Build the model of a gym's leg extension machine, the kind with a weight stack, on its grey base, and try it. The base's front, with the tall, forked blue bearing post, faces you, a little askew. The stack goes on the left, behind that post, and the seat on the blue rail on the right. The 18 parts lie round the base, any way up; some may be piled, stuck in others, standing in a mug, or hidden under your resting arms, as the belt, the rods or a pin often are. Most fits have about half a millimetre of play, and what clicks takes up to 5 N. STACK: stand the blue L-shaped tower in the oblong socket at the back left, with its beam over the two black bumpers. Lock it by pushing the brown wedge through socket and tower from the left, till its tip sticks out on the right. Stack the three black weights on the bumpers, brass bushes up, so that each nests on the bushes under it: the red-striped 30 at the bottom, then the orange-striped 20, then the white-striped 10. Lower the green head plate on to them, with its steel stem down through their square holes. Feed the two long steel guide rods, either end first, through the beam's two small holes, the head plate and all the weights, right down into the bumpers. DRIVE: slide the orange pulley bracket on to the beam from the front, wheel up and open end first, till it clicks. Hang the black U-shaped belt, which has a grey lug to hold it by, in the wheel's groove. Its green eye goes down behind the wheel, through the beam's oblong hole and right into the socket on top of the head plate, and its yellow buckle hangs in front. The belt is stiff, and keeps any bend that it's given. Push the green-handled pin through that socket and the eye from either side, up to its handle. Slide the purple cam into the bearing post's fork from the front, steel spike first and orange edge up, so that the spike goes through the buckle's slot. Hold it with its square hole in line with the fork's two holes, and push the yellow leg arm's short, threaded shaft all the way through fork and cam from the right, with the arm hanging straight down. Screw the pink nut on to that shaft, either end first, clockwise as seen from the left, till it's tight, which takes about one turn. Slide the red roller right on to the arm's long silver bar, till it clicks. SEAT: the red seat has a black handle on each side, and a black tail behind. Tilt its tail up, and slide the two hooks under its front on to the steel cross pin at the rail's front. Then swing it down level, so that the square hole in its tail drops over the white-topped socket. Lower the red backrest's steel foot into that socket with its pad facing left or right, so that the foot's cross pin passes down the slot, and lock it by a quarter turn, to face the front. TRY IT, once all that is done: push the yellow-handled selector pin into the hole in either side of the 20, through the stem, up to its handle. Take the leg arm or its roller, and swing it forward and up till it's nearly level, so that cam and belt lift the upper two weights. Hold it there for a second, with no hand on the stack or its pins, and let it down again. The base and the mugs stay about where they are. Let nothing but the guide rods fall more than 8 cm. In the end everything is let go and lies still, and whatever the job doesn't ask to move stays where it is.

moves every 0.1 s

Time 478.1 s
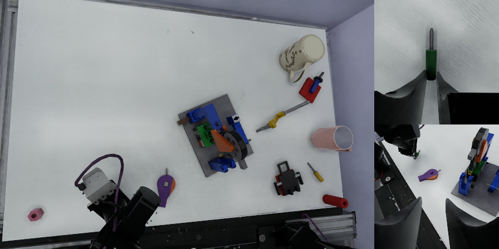C575 R584597201415521549552514584031 L482672220466582546580500560013

L499491500
L500482500
L503473501499502499490
L508464504499504497490
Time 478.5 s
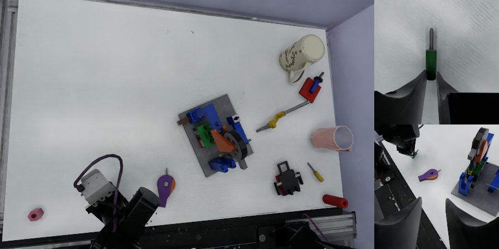C575 R584597201415521549552514584031 L480670219464583543580503560013

L518468508496510494490
L525477507490515492490
L529487505486520491490
L531491506485522490490
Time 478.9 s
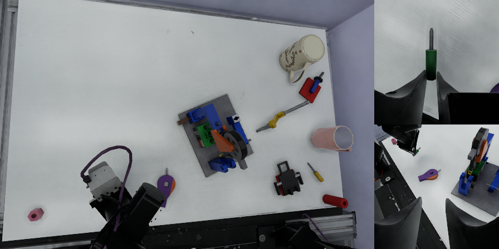C575 R584597201415521549552514584031 L485665220472587540586505550013

L534491508486524488490
L536489510488525486490
L537489513490526485490
L538488514491526483490
